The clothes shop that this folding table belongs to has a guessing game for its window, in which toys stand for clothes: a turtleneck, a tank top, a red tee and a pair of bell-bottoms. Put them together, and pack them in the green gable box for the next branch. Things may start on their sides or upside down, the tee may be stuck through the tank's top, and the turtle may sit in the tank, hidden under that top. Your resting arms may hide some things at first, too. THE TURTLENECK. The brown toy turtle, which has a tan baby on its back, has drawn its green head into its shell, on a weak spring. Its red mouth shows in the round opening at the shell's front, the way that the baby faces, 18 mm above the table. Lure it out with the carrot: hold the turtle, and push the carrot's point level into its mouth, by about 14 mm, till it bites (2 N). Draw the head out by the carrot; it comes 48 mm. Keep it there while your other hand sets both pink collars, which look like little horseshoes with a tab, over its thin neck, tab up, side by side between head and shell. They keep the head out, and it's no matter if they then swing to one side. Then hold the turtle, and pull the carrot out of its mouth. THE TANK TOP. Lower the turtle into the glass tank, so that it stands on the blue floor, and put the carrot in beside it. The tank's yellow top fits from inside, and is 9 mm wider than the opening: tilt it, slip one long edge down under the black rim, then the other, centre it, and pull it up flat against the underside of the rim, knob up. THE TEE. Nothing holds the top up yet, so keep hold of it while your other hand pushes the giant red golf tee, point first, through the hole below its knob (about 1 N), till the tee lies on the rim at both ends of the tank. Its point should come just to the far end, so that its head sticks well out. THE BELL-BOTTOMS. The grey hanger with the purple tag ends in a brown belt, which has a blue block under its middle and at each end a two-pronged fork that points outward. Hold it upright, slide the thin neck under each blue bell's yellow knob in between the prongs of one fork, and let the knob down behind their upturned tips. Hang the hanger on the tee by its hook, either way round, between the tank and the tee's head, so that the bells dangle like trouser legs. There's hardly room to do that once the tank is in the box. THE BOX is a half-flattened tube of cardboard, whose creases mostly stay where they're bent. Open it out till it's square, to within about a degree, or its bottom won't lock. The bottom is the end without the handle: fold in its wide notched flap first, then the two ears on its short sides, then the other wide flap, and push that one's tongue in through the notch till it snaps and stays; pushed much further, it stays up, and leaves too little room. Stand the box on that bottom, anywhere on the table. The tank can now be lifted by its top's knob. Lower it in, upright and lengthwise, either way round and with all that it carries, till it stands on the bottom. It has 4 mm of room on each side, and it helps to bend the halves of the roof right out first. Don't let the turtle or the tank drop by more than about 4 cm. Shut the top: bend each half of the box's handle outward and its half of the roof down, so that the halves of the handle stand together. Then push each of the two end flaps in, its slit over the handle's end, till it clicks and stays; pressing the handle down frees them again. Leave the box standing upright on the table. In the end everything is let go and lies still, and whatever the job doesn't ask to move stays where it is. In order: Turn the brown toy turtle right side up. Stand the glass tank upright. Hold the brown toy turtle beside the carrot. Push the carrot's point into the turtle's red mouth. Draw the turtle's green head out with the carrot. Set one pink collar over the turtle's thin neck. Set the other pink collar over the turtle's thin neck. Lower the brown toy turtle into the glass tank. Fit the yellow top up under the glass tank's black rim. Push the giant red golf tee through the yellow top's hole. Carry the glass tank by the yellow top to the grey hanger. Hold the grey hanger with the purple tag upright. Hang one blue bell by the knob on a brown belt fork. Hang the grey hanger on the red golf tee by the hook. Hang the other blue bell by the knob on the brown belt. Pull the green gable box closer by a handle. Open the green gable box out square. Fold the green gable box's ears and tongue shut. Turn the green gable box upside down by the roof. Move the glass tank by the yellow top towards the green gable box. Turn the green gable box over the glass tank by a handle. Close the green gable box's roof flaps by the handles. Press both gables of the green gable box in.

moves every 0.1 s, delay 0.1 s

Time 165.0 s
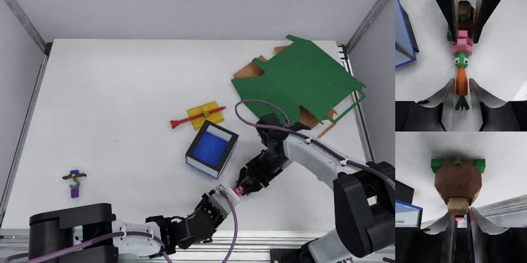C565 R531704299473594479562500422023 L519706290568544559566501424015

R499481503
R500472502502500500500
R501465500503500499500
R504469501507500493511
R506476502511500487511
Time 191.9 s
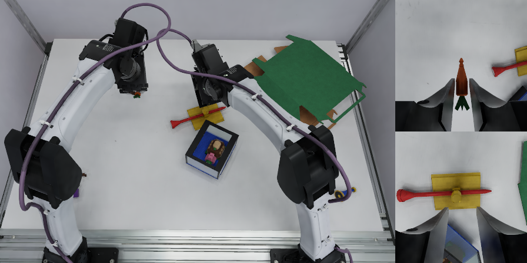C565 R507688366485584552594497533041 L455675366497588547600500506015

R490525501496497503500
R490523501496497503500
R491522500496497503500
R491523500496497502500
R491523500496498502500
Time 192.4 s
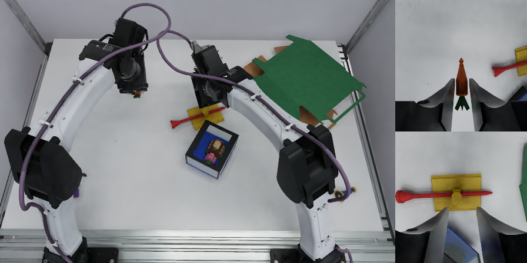C565 R506688366484584553594497533041 L455675366497588547600500506015

R491522500496498502500
R491522500496498502500
R491522500496498502500
R491522500496498502500
R491522500496498502500
R492520499496498502500
R494512499497498502500
R495502499
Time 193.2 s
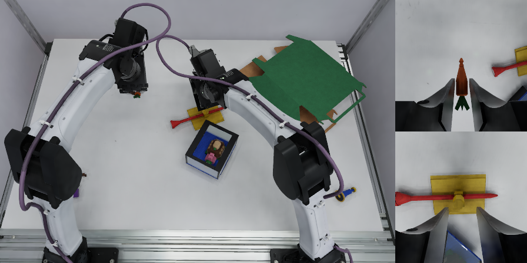C565 R505695366484586549594498535041 L455675366497588547600500506015

R496496500
R497496500
R498496500
R498496500
R498496500
R498496500
R498496500
R498496500
R498496500
R497504501
R496510503499499501500
R496511503
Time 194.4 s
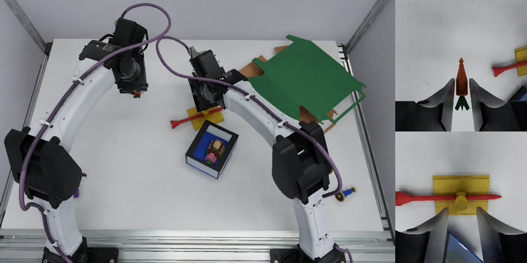C565 R504695366482585549594500535041 L455675366497588547600500506015

R498516501
R499516501
R499513502500499501500
R499512501
R500513500
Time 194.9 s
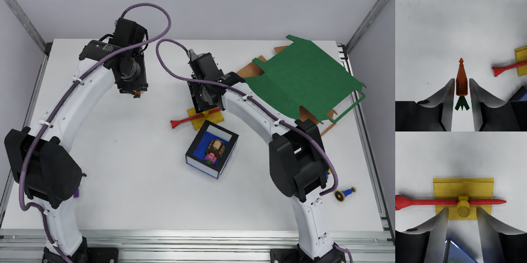C565 R503699366481586548593501536041 L455675366497588547600500506015

R501514500
R502515500
R502515500
R502513500
R502509500
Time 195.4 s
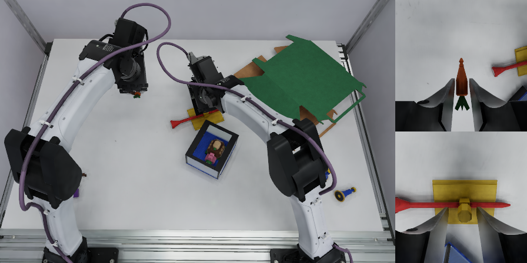C565 R503702366480586548593501536041 L455675366497588547600500506015

R502507500
R502506500
R502506500
R502506500
R503506499
R503506499
R502505499
R502505499
R503506499
R502505499
R503505499
R503505499
R503505499
R503506499
R503505499
R503505499
R502505500
R502505500
R502505499
R502504500
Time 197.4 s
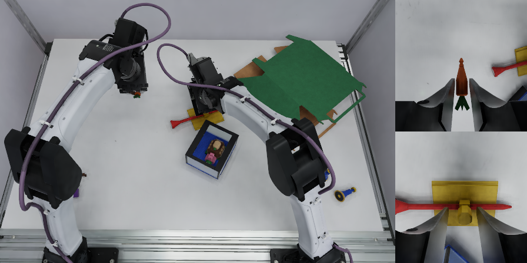C565 R503703366480586548593501536041 L455675366497588547600500506015

R502504500
R502504500
R502504500
R502504500
R502504500
R502504500
R502504500
R502504500
R502502500
R501501499
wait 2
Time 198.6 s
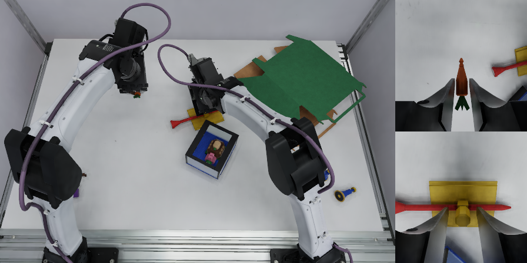C565 R504704366481586547593501536041 L455675366497588547600500506015

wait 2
R499499499500500500460
R499499500500500500460
R499498500500500500471
R499498500500500500482
R499498500500500500481
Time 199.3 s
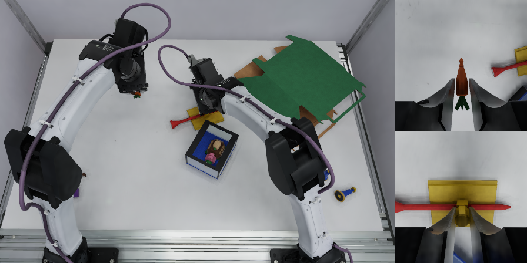C565 R504704366481586547593501536019 L455675366497588547600500506015

R499498500500500500481
hold
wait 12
R499499501
R499499502
R499499502
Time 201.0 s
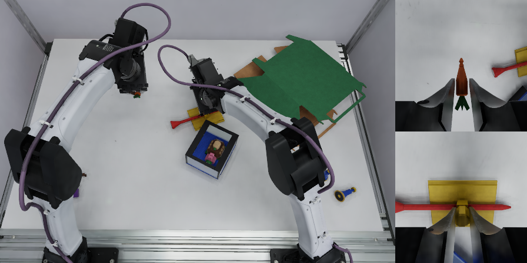C565 R504704366481587547593501536019 L455675366497588547600500506015

R499488502
R499478501
R500464502
R501455503
R512454508
R523456512501501501490
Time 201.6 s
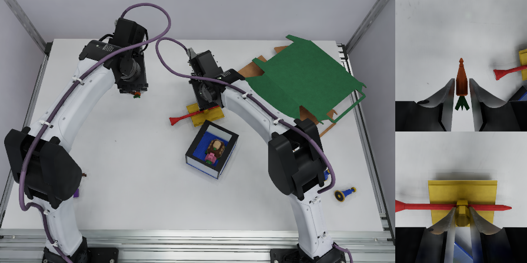C565 R504693368481586547593501536019 L455675366497588547600500506015

R531463514501502500490
R541471507500506500490 L506500495500502501490
R544476498500509500490 L511500491500503503490
R544477490500511500490 L515500487500505504490
R544474480502513501490 L523499480499508507490
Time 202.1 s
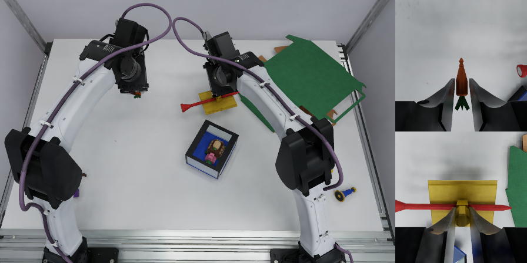C565 R517689371486588546596500529019 L457675365498588548600500504015

R544472476504516501490 L528500474499509509490
R544474474505519501490 L528502470498510512490
R532477485506516501490 L518503476498508510490
R531479489507516502490 L516503476498508511490
R534483487507517501490 L516502476499508512490
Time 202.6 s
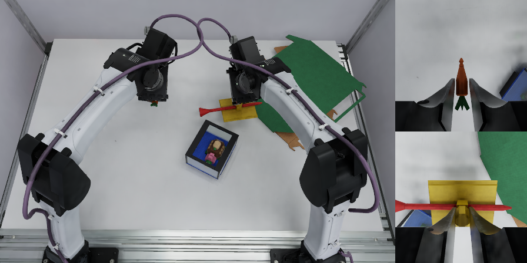C565 R530683363493588546599500514019 L471674357498588548599507491015

R542486479506520501490 L521501472499509514490
R535484484506517500490 L518500477500508512490
R535480487508517501490 L521499477500508511490
R535482486508518500490 L520500479500508512490
R542487478505520500490 L523500477500509514490
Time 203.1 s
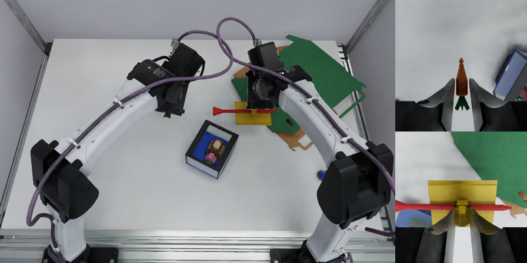C565 R543681354502588547600500495019 L481671347495587550596518479015

R535488483505517500490 L517504482499507512490
R536487483505517499490 L520512479498508514490
R537489478504518499490 L518517478497507516490
R543492472503520499490 L523516477497508518490
R537492477503517499490 L518514482498507515490
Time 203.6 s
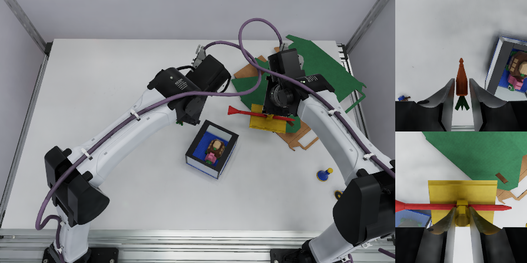C565 R554678349509587548598501478019 L491669340493586551591526469015

R538491476503517498490 L519514479498507515490
R538493475502517498490 L515513478498507516490
R543495469501519498490 L520511477499508517490
R537496473500517498490 L514513482498506515490
R536495474501517498490 L508518483498505514490
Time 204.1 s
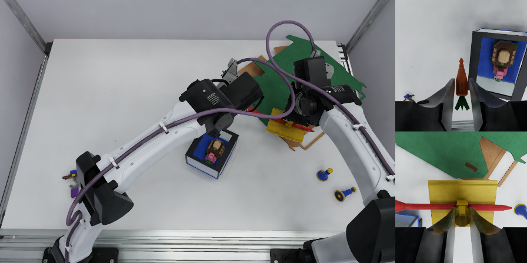C565 R568675342518587546592502460019 L504668332492584553584534458015

R532497475501515498490 L499520488498503514490
R533499473500515498490 L497519493499502513490
R532499474500514498490 L499520495499501512490
R526498478500512497490 L501520495499502510490
R521500481500510497490 L500520496499501509490
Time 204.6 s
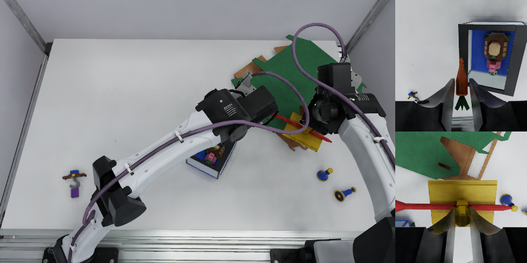C565 R577673337524586544585502448019 L506671329489585552580539455015

R518501482500509497490 L497520497499501508490
R517502483500508498490 L495521500499500508490
R516501483500508498490 L494523500499500508490
R515501485500508498490 L496519501500500506490
R514501485500507498490 L496518502501500506490
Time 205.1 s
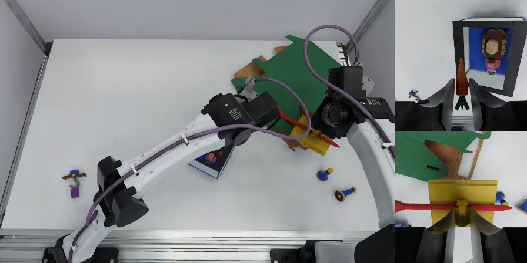C565 R582672334527587542582502442019 L506675328486585550578541453015

R514502485500507497490 L497514503501500505490
R512502486500506497490 L497510503502500504490
R509502487500505497490 L497507503502500503490
R507502489500504498490 L496507502502500504490
R507503490500504498490 L496504502502500504490
